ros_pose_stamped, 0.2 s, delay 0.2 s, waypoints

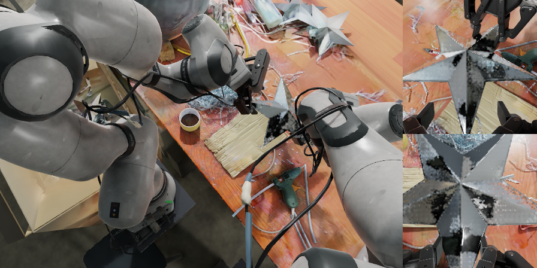R 475 45 154, 3 36 -93, 100 -9 0, 52. L 431 199 190, 32 -53 -79, -86 -51 0, 89. Camera 35 28 966, 22 25 -94, 75 -66 0
right_pose: {position: {x: 0.4747, y: 0.0455, z: 0.1535}, orientation: {x: -0.727, y: -0.661, z: -0.135, w: 0.126}}
right_gripper: {position: 0.0525}
left_pose: {position: {x: 0.4315, y: 0.1987, z: 0.1896}, orientation: {x: 0.820, y: -0.469, z: 0.285, w: 0.161}}
left_gripper: {position: 0.0892}

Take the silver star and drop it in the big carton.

right_pose: {position: {x: 0.4743, y: 0.0457, z: 0.1534}, orientation: {x: -0.726, y: -0.663, z: -0.131, w: 0.126}}
right_gripper: {position: 0.0135}
left_pose: {position: {x: 0.4412, y: 0.1821, z: 0.1673}, orientation: {x: 0.824, y: -0.471, z: 0.280, w: 0.144}}
